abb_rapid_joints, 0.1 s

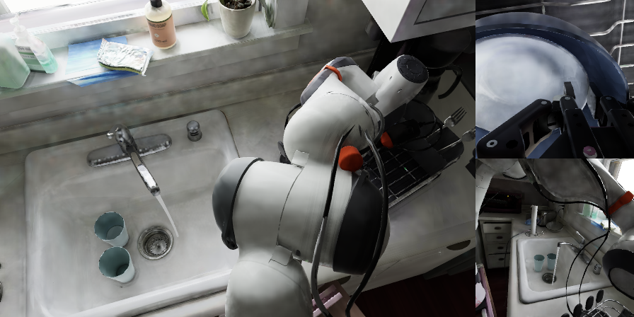R joints -26 25 -36 -109 35 133 -71, 361 -547 118, 21 -3 -98, 17 98 0, 20. Camera 53 27 993, 41 -27 -87, -55 -83 0
MoveAbsJ [-25.7,25.2,-36.5,-109.0,35.0,133.1,-71.1], vmax, fine, tool0;
g_MoveTo 19.9;

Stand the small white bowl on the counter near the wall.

MoveAbsJ [-25.7,25.0,-36.6,-109.4,34.9,133.3,-71.2], vmax, fine, tool0;
g_MoveTo 19.6;
